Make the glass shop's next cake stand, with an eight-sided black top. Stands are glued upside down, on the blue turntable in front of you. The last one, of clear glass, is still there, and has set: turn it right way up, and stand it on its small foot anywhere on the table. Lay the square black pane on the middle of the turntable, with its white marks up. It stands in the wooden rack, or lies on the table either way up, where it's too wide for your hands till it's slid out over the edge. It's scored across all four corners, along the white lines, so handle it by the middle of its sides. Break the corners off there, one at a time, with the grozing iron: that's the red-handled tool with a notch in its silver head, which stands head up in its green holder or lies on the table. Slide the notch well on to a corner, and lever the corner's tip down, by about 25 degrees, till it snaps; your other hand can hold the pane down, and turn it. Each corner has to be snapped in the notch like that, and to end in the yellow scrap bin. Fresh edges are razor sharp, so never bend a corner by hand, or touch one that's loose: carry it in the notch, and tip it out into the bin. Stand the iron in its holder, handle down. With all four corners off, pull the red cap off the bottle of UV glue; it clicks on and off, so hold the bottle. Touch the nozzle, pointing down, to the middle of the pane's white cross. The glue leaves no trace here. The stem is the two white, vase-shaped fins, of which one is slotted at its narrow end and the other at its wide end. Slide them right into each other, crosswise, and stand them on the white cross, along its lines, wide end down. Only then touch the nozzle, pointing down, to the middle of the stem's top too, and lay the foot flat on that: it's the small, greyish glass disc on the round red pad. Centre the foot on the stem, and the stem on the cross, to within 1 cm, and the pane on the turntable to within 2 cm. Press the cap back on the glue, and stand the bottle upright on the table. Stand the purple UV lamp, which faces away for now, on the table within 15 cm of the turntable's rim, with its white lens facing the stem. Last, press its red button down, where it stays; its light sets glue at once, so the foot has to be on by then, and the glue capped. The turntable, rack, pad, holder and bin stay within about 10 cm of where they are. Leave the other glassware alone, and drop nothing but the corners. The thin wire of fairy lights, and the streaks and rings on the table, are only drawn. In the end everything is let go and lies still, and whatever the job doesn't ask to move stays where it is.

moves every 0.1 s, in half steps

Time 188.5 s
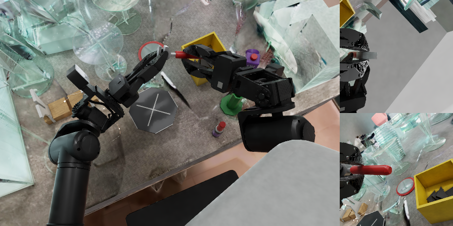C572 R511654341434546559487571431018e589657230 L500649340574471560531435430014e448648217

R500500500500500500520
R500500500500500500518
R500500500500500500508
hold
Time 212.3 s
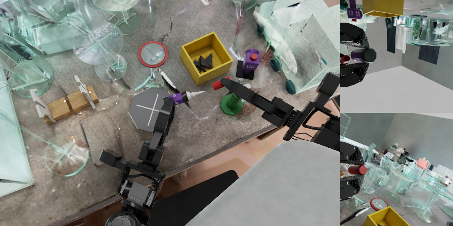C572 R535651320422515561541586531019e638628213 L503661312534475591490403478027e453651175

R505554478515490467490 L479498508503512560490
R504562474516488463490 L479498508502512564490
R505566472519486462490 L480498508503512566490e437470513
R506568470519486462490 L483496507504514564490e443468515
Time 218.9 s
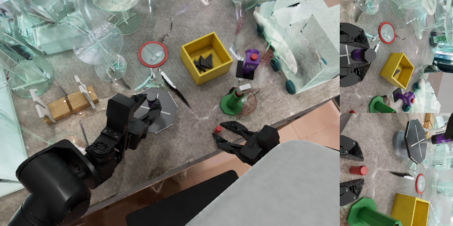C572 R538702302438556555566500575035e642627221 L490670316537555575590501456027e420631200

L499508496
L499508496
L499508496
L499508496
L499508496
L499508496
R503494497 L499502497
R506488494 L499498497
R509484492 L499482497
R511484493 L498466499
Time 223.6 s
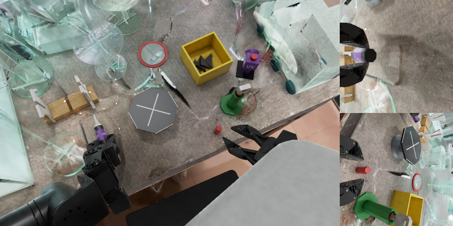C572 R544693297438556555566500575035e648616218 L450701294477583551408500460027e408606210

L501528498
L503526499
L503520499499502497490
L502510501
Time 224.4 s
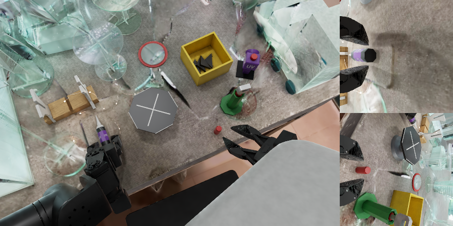C572 R544693297438556555566500575035e648616218 L450706294478583552408500461043e409608211

L498500499500500500507
hold
hold
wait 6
L503492497
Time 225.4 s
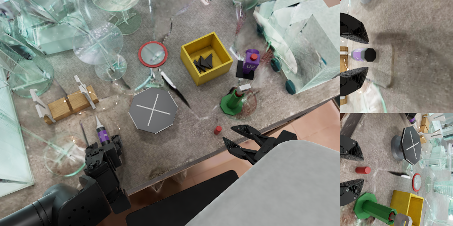C572 R544693297438556555566500575035e648616218 L450706294478583552408501461047e408608210

L504484493
L506470489
L504458487
L503450497508486482483
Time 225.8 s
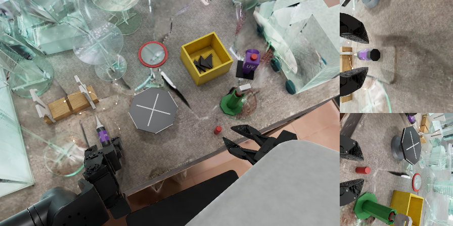C572 R544693297438556555566500575035e648616218 L451700291480583552409503459045e407606207

L501446509516472463483
L492456516520464452488
L491470522522462446500
L486478525524460447500
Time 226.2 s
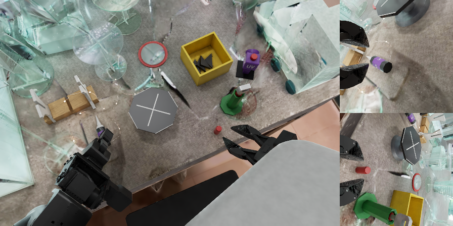C572 R544693297438556555566500575035e648616218 L451692296496579561430542442031e405603196

L488480523524460447500
L489484520524460447500e504512461
L489486522524460447500e506516468
L489490520524460447500
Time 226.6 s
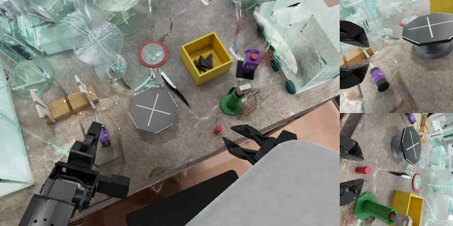C572 R544693297438556555566500575035e648616218 L449688301506566575473574438031e406605190

L489488522526458447500
L489490520526460447500
L492492523526460447500
L492492525526460447500
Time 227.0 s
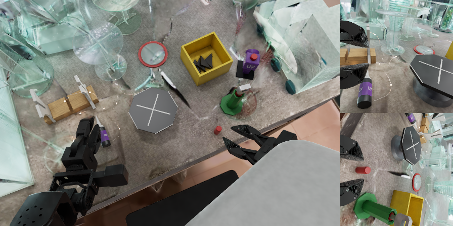C572 R544693297438556555566500575035e648616218 L447686305503547588524585453031e407609188

L494490523526460447500
L491492522524460447500
L492492523524460447500
L490492524524460447500e529556495
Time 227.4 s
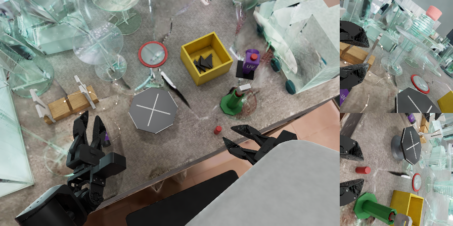C572 R544693297438556555566500575035e648616218 L445683310491531595567573483031e411617189

L494492523522460446500e533562494
L489492520521458444500
L493490521523458444500
L491492520520458446500
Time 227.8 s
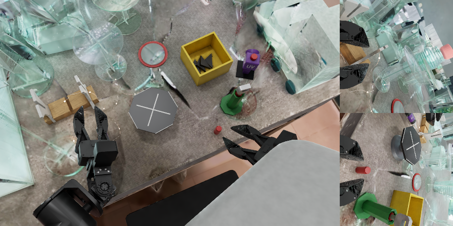C572 R544693297438556555566500575035e648616218 L443681314472523593590539517031e418628189

L495492522518460445500
L494490519518466453500
L497492516515472461500e544546500
L497496509509480472500e535534497
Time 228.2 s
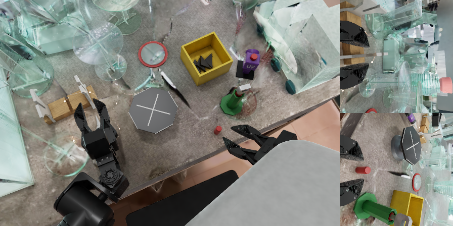C572 R544693297438556555566500575035e648616218 L442680317460524588591509539031e425637190

L498496506506486481500
L497498503503494491500
hold
hold
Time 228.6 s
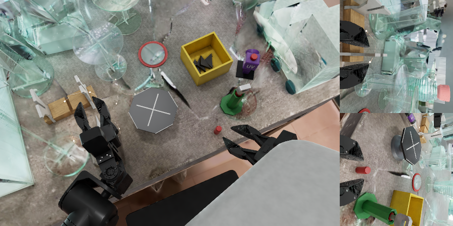C572 R544693297438556555566500575035e648616218 L442679318457525587589500545031e428639191

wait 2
L496502507
L491504514
L487504525
L486504531
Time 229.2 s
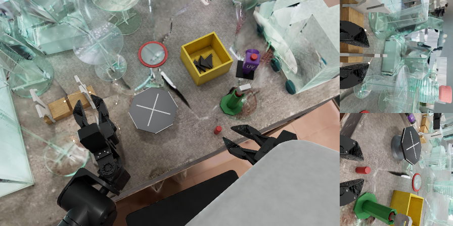C572 R544693297438556555566500575035e648616218 L440681320457525587590500544031e429640192

L485504533
L486506531
L487504527
L489502522
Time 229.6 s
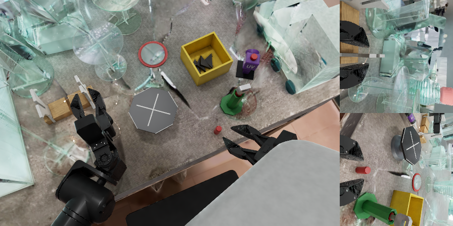C572 R544693297438556555566500575035e648616218 L437682326457525587590500545031e430641195

L496500513
L500498506
L501498503501500503469
L501498503501500503469
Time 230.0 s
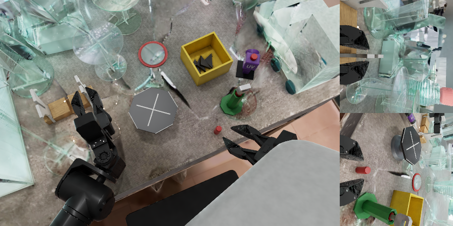C572 R544693297438556555566500575035e648616218 L436682327456524587589500545015e430641196

L501498503500500500480
L504498501500500500493
L502498501500500500493
L502498501500500500493
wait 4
L501488503
L501478503
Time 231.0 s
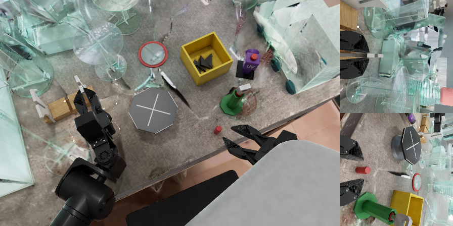C572 R544693297438556555566500575035e648616218 L437682327456525586589500545008e430641196

L499460502
L499446502
L508432496502504501493
L518428489502508501493
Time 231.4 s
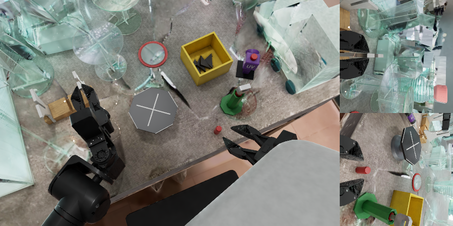C572 R544693297438556555566500575035e648616218 L438672326458526587590500543008e426637195

L545434473502522501493
L571444458500532500493
L586466448499542497493e468456443
L598478450499548496493e472456444
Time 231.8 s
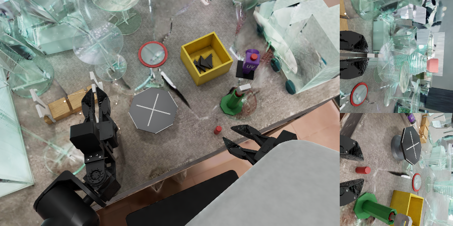C572 R544693297438556555566500575035e648616218 L454662318483526595598499518008e419629187

L592488457499544497493
L597492467501542498493
L600504478500538500493
L599512486501534503493
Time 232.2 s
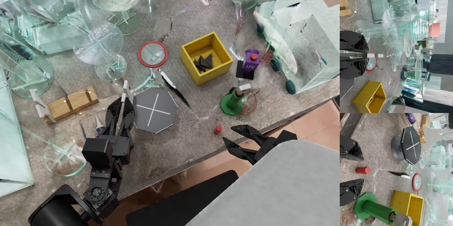C572 R544693297438556555566500575035e648616218 L472661313509526596600498491008e416624183

L582508493501528503493e516524503
L565508494500522500493e516522503
L541502497502512501493
L530502499502508501493
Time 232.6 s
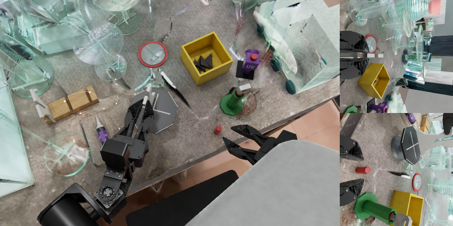C572 R544693297438556555566500575035e648616218 L487663311524525594597500475008e418628184

L517502499
L506498502
hold
hold
L500504500
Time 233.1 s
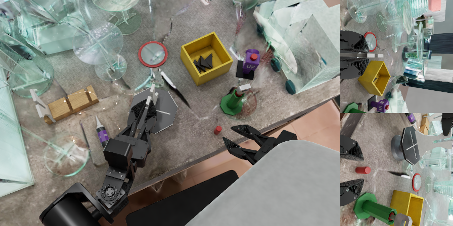C572 R544693297438556555566500575035e648616218 L488663311526525593596500473008e419628184

L500508500
L502512501
L503514499
L503510499
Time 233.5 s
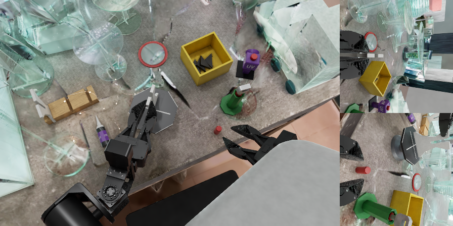C572 R544693297438556555566500575035e648616218 L488665312526525593596500473008e419629184

L503510499
L503512499
L503510499
L503510499
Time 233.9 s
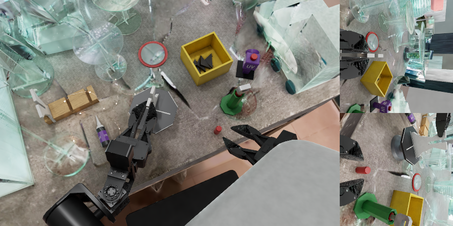C572 R544693297438556555566500575035e648616218 L488667312526525593596500473008e420630184

L503510499
L501510498
L501504498
L503502499501502498516
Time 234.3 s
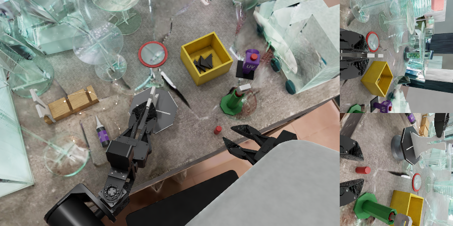C572 R544693297438556555566500575035e648616218 L488668312526525593596500473008e420630184

L503502499501500498516
L499504497500500500513
L501504498500500500505
L501504498
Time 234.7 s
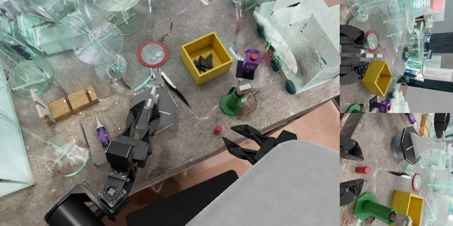C572 R544693297438556555566500575035e648616218 L488667312526524594596500473022e420630184

L499506497
L499506497
L501506498
L501504498
L501504498
L501504498
L501504498
L501504498
L501504498
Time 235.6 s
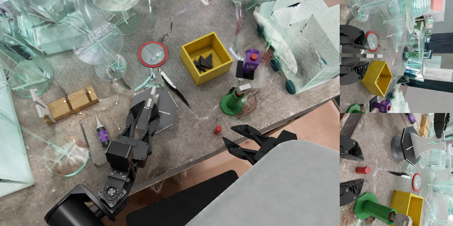C572 R544693297438556555566500575035e648616218 L488667312526524594596500473022e420631184

L501504498
hold
hold
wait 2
L499498496
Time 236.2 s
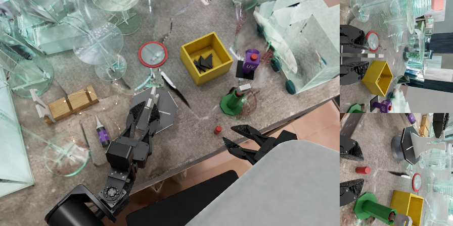C572 R544693297438556555566500575035e648616218 L488668311526524593596500473022e420630184

L497496491
L492492474
L486490460
L456494460496492501500
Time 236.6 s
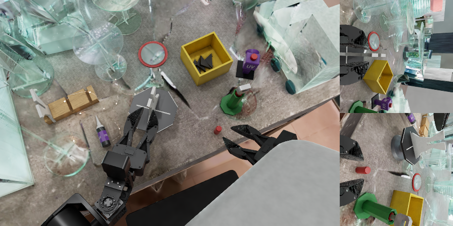C572 R544693297438556555566500575035e648616218 L486667306526525594597499474022e418626180

L428500464491482501500
L403506483489474503500
L394512497485472499500
L387510503485470499500
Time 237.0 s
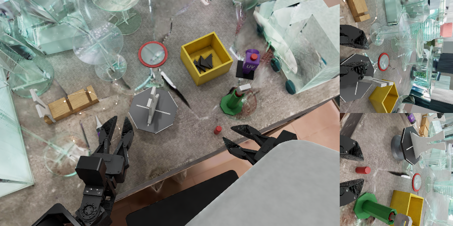C572 R544693297438556555566500575035e648616218 L466669302508534594600497493022e413617176

L387508503487470502500e492474487
L389508504487470502508e494482487
L386510502487468500508
L383510504487468502506
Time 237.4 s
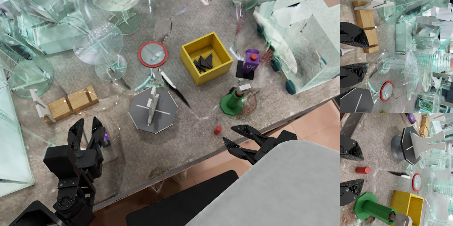C572 R544693297438556555566500575035e648616218 L447672302490543590599496513028e412613175

L385512504485468501500
L388506507487470502500
L388504507489472503500
L410502506491476501500
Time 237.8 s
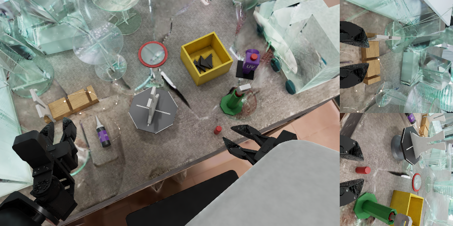C572 R544693297438556555566500575035e648616218 L422676302470554579593499537030e410611177

L429498506493482502500
L452498505496488501500
L458496505497490501500e504512501
L478496503497494501500e504512499
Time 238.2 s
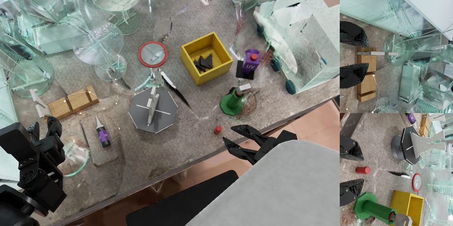C572 R544693297438556555566500575035e648616218 L413677302463556574590500544030e410612178

L491496501
hold
L497496501
L497496501
L497496501
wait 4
L496502507
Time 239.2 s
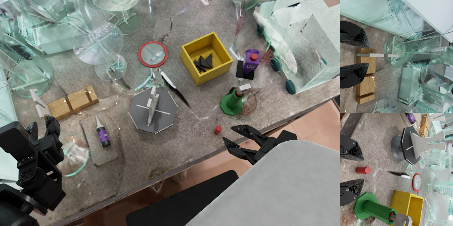C572 R544693297438556555566500575035e648616218 L412677302463557573589501545030e411612178

L493508515
L491516520
L490520524
L490522524
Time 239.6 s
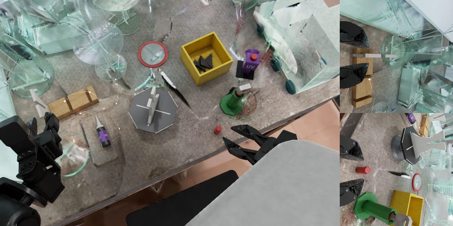C572 R544693297438556555566500575035e648616218 L410680307462556573589501545030e412617180

L489520526
L491518520
L492514516
L497508508
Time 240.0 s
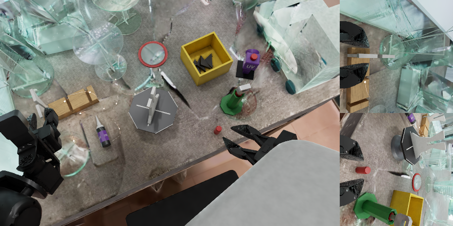C572 R544693297438556555566500575035e648616218 L408682310462556573589501545030e413620183

L501504503
L504502501501500498470
L504502501501500498470
L502502501501500498480
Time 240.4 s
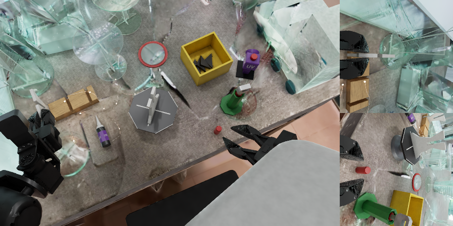C572 R544693297438556555566500575035e648616218 L408682311462556574589500545008e414620183

L502502501500500500493
L502502501500500500493
L502502501500500500493
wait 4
R490486505495500503494 L501492498
R480474510491502508494 L501480498
R456442525487504519495 L500460500
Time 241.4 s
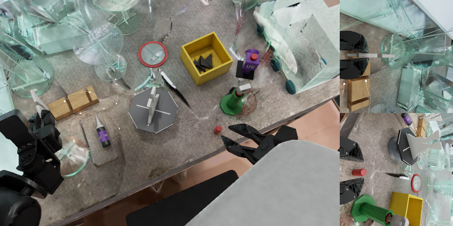C572 R542691297437557553567504574032e648616219 L409682310463557573589500545008e413620183

R441426531480504527500 L496442505
R432408541481506532500 L508426509512500489493
R431410543479506531500 L521420507521500480493
R426410545479506533500 L539434504533498464493
